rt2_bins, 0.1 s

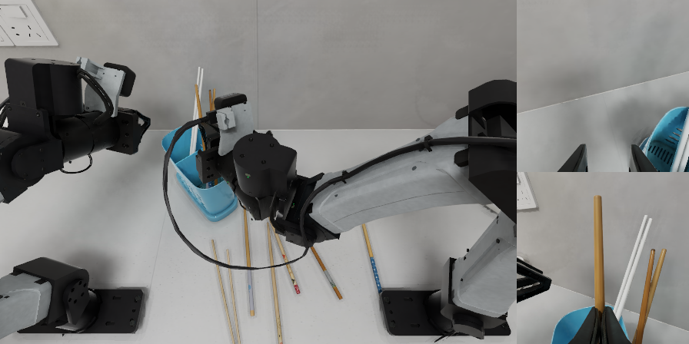R 262 98 206, 82 58 -4, 56 -81 -17, 5. L 297 230 186, 79 -20 -58, -26 -97 -1, 28. Camera -81 1 572, 56 1 -83, 1 -100 -1

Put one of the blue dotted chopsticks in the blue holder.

0 128 128 128 128 128 128 253 128 128 128 128 128 128 182
